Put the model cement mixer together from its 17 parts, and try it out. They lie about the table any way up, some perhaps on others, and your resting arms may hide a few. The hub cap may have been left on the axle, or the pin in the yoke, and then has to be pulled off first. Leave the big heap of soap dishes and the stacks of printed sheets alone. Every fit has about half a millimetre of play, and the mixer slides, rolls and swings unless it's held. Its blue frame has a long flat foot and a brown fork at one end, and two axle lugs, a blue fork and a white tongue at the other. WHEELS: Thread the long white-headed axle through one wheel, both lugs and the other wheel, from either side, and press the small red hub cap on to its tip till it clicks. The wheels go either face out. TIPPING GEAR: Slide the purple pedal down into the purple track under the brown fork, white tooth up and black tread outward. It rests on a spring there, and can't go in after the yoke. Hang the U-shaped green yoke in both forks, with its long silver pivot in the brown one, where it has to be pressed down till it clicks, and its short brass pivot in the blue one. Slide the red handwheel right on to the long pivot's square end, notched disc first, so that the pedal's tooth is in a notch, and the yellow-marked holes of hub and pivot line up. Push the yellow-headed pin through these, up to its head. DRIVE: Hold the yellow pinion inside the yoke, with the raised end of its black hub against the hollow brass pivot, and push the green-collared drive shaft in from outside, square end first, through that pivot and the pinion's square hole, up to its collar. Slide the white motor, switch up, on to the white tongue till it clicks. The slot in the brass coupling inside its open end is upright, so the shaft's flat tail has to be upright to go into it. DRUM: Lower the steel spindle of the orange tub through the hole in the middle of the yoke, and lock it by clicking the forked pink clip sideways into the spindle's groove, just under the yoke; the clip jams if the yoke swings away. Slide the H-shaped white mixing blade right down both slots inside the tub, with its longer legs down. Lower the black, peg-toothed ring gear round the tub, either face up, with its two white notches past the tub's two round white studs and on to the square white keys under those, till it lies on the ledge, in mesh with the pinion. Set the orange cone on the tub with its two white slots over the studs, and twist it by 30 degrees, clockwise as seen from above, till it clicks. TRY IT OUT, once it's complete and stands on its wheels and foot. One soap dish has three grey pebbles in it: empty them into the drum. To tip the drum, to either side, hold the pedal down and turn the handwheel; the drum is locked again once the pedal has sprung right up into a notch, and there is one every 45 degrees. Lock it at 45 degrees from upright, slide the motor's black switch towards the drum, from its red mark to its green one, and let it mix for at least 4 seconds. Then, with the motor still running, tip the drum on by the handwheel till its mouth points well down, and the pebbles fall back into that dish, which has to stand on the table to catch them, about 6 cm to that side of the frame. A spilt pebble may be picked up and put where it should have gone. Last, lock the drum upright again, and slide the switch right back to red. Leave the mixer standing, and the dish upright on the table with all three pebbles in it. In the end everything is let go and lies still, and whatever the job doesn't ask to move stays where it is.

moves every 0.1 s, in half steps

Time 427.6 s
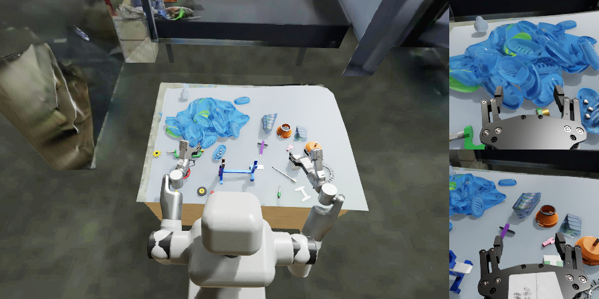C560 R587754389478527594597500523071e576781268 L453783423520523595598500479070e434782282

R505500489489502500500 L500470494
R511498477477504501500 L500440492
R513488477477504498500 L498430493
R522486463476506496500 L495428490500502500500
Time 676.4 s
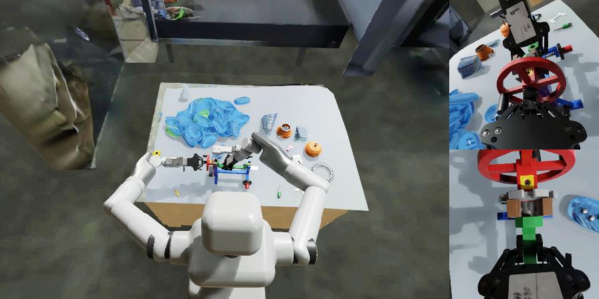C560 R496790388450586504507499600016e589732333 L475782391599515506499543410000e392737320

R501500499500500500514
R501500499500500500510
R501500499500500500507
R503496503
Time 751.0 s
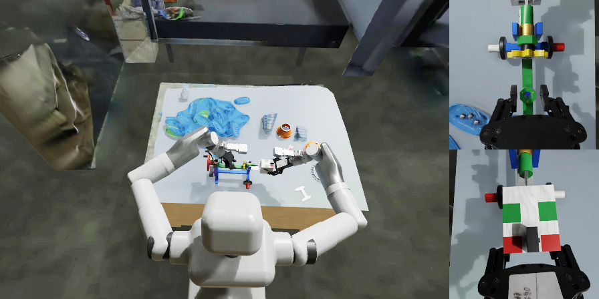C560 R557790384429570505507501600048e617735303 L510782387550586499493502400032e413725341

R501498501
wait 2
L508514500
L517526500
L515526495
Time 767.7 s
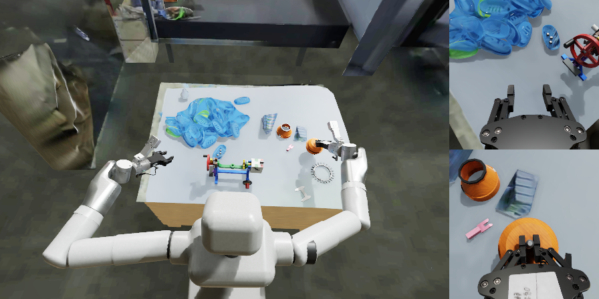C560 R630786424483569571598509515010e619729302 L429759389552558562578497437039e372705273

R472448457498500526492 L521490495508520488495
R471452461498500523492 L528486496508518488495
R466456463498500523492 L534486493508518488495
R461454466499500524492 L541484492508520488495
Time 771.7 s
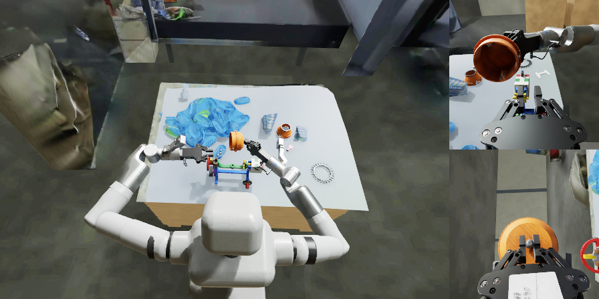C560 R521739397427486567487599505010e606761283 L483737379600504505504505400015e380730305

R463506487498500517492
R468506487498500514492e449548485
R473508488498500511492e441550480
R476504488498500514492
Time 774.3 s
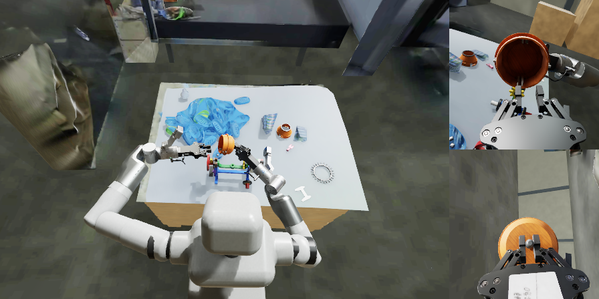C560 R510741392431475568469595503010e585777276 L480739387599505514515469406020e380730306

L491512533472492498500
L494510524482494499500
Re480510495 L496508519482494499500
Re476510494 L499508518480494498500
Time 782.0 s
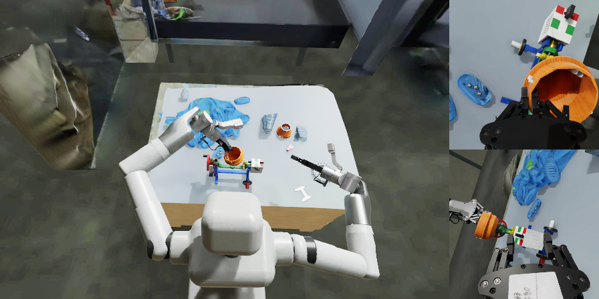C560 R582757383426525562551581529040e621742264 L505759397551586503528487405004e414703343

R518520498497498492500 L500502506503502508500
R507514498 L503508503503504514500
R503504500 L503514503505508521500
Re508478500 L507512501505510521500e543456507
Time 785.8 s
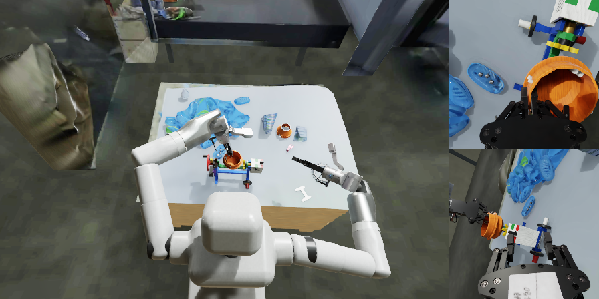C560 R584759383426528561553580528040e624733264 L505769398527596507520502402004e428690345

L499512499
L499508499e506488497
Le506486497
hold
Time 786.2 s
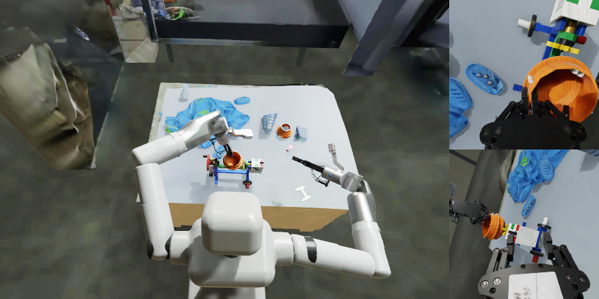C560 R584759383426528561553580528040e624733264 L505770397527596507520502402004e428689345

hold
hold
hold
L500508500
L500518500
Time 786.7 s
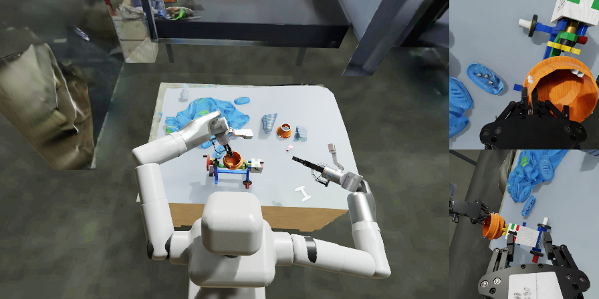C560 R584759383426528561553580528040e624733264 L505770398526596507520502402004e429689345

L500516500
L500516497
L501516499
L500518497e506496500
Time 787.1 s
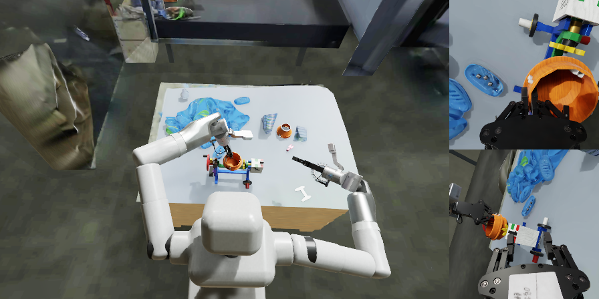C560 R584759383426528561553580528040e624733264 L505773398526596507520502402004e429690345

L500514497e507490498
L499508499
L500508500
L500510500
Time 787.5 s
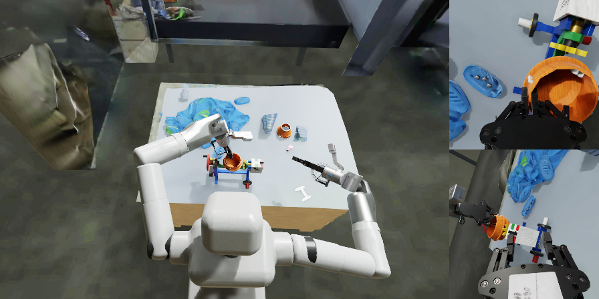C560 R584759383426528561553580528040e624733264 L506775398526596507520502402004e430689345

L499512499
L499508499
L499506499
L499504499
L499504499
L499504499
L499504499
L499504499
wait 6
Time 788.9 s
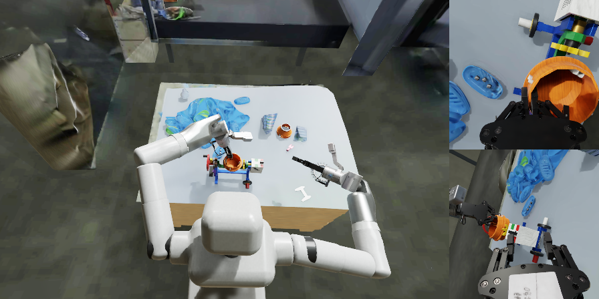C560 R584759383426528561553580528040e624733264 L506776398527596507520502402004e430690345

L499498499500500500514
L497494500500500500510
L499494501500500500506
L501492501
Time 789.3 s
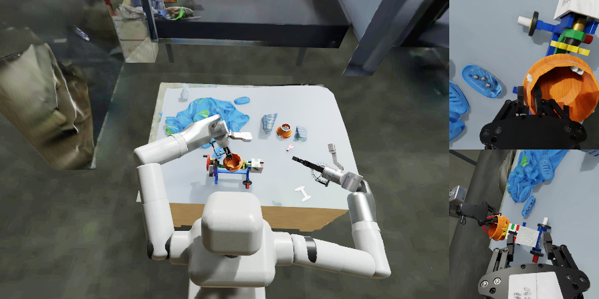C560 R584759383426528561553580528040e624733264 L505776398526596507520502402014e429690345

L501494501
L501494501
L503494500
L503494500
L503494503
L503494503
L501494501
L503494500
L503494500
L503494500
L503494500
L501494501
L501494501
R507504501505488489500 L496470499
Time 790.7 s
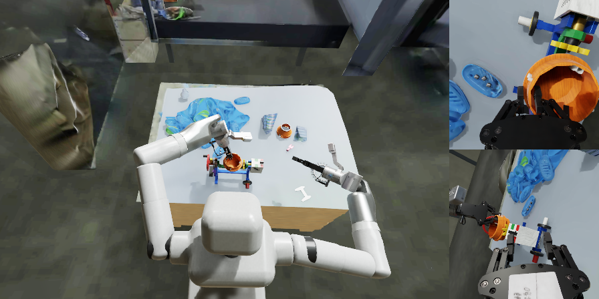C560 R584759382425528560553579530040e624732265 L505775397526596507520502402014e429689345

R517510502509476479500 L489446498
R523506508509472473500 L482430499504494496500
R521502509511474474500 L476428499507488493500
R513492512512474476489 L459444497509480484526
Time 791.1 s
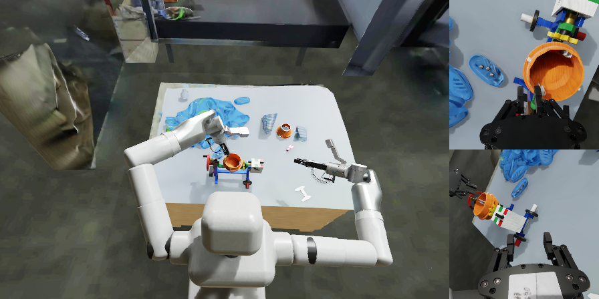C560 R588763382421540546560566545039e626728274 L500764397529595511526504403018e422684341

R510490512512474478489 L442460495512476481526
R505486513508484488492 L455480493507484487518e432494464
R502488513507488490500 L457486490504488490500e447490463
R500496506508484486500 L439486495508484491500
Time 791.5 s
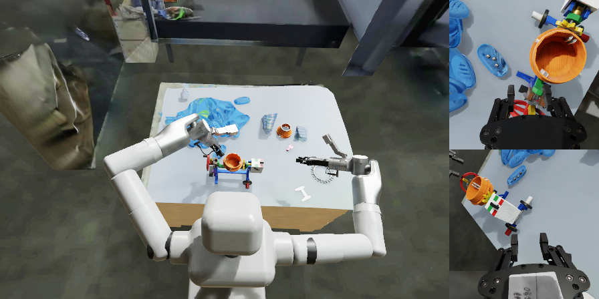C560 R589762383420547538560557556030e625730281 L490760396535591520538506408039e407685334

R500492506508482486500 L425488495508482488500
R502492507508482486500 L429490491507484487500
R499490510509480484500e500474533 L428492492507484487500
R497490509509480484500e505450530 L428494492507484490500
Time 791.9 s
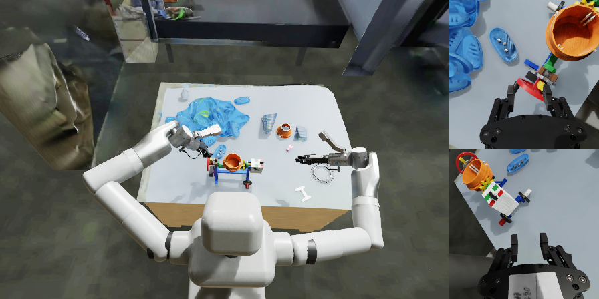C560 R589762384421553529557547568030e624727287 L475759394539587529549507413039e392689323

R502492507507482481500 L428494492507486490500
R504492507507482481500 L428494492507486490500
R502490507508482483500 L428496492505484489500
R504490507508482480500 L429498494507484490500
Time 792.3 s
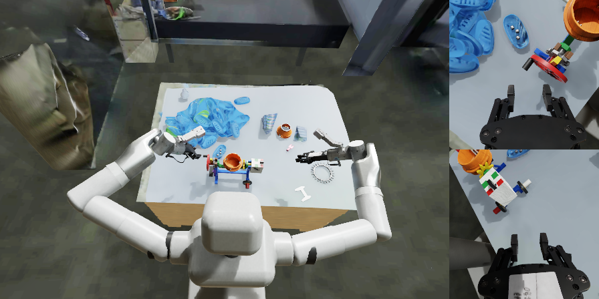C560 R589762384424562522552537576030e625715292 L461759393542583537558507419039e382695310

R500488508508480480500 L426498494507486490500
R497490509508480483500 L426498494508486488500
R499490510508480483500 L428498492507484487500
R500492508508482480500 L428500492507482487500
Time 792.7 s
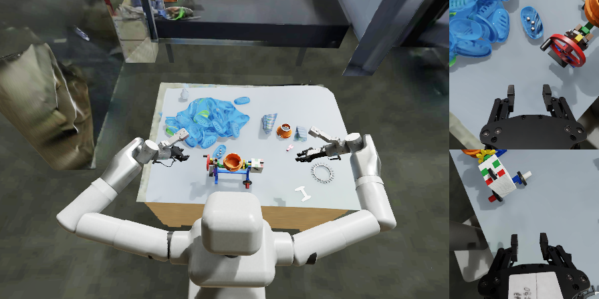C560 R589761386430569515545527585030e623704298 L446759391543578545567506426039e375702295

R497492509508482480500 L429500494507482487500
R493494510508478483500 L428500492508480486500
R493496510508476480500 L426500494509478484500
R497496509505482480500 L440500493508482486500
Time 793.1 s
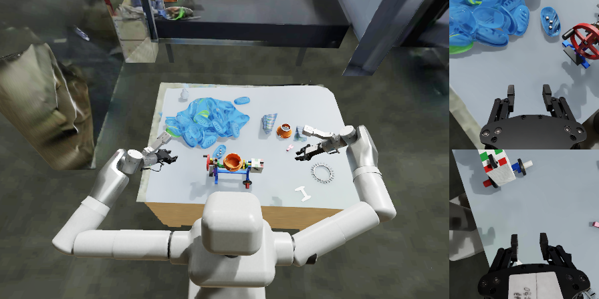C560 R588761387437577509535517592030e619696303 L432760390543571555577503436039e372711281

R495496511508480480500 L457500496509478484500
R495500514509474476500 L465500497511474483500
R491500519511470474500 L479504496505484489500
R491504519511472474500 L494502497501496496500
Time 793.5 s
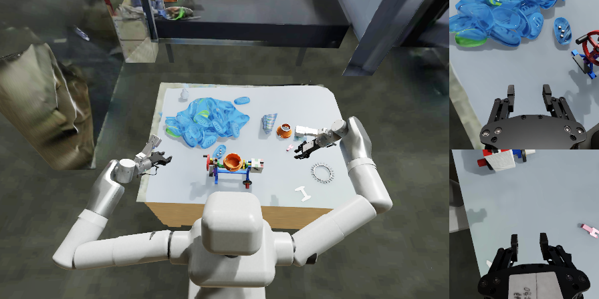C560 R587761390450586504520506598030e615692308 L426760390541564564584500446039e372716273

R491508519511472474500
R489510520511470474500
R489512523509470476500
R491514524509472476500
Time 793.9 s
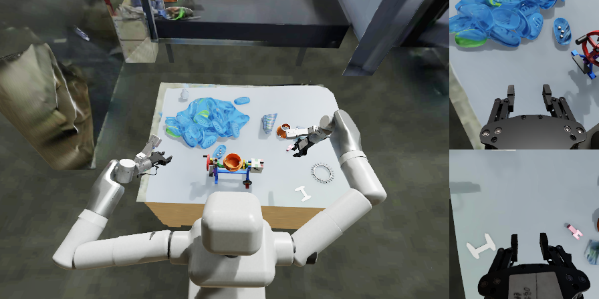C560 R586764394466594502500497600030e610689314 L426760390542564564584499446039e372716273

R494522527511472474500
R494526527511470474500e478504529
R495532528508470474500e477508530
R492534531509472476500
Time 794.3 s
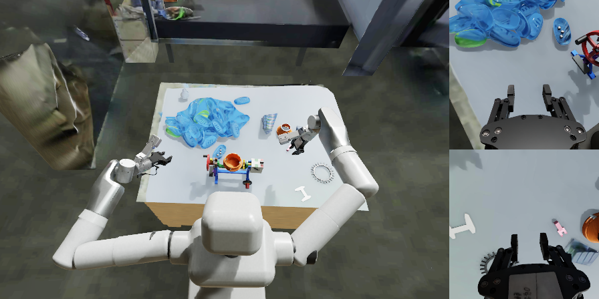C560 R586769400483598504479492597030e606689320 L426760390542564564584499446039e372716272

R497538535509472476500
R498542534509470476500
R503550538508470474500
R504556539508472474500
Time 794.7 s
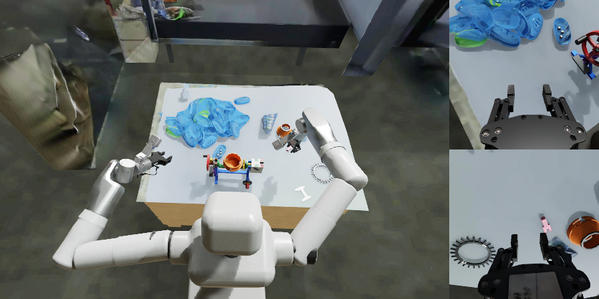C560 R587778408500600510457491590030e600691326 L426760390542564564584499446039e372716272

R508560541509474476500e475536532
R510562539508474477500e481544529
R499546527504482487500
R499546527504484487500
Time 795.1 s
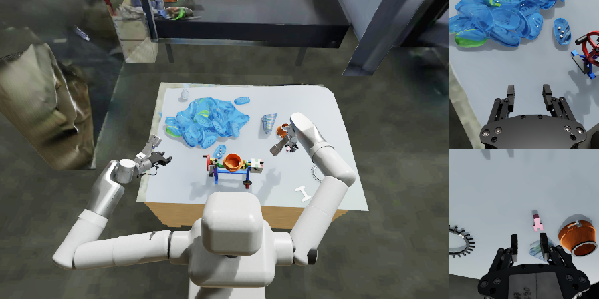C560 R589788415512598516443493582030e596697331 L426760390542564564584499446039e372716272

R509546534507482484500
R509550528504484484500
R505534518501490490500e493536510
R503526514501492493500e500534506
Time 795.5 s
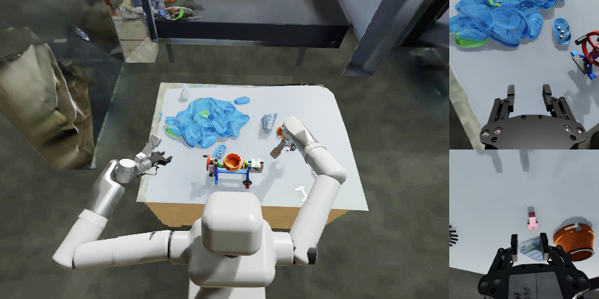C560 R591796420519596520434497575030e592703335 L426760390542564564584499446039e372716272

R499526513503494497500
R502524513504494496500
R500518511503494494500
R502514510501494496500
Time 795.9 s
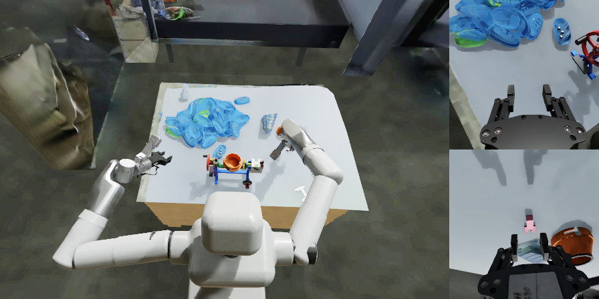C560 R592800423521595523431498573030e591706336 L426760390542564564584499446039e372716272

R502512510500494497500
R503512508500496497500
R502512507501496496500
R500512508e499518501
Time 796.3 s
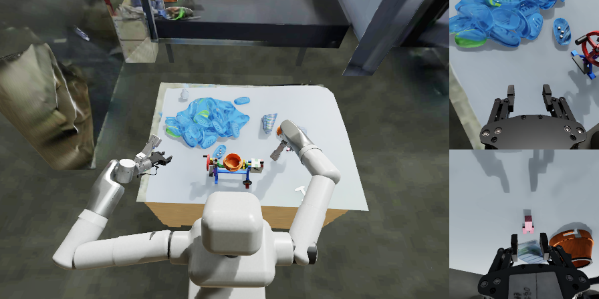C560 R593802424523594524429499570030e589708337 L426760390542564564584499446039e372716272

R500508506e500516500
R496506502
hold
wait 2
R504520507501498499500
